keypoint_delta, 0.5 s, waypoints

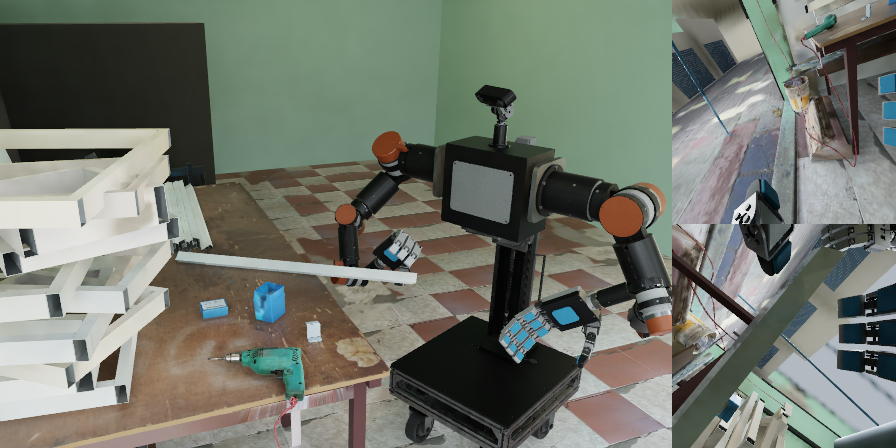R 213 831 1798, -32 27 -91, -1 96 28, 74, tips -100 -52 143, -121 -142 145, -95 -161 142, -66 -175 139. L 584 858 1343, -41 39 -82, -87 9 48, 145, tips -104 36 147, -157 205 127, -127 222 126, -95 235 127. Base. Head -22 36. Camera 856, 0 34 94, 100 0 0

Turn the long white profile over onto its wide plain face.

R497501498502495498502503501t500500500i500500500m500501500r500500500 L500500500503499498496501502t500500500i500499500m500500500r500500500 B500500500 E500500
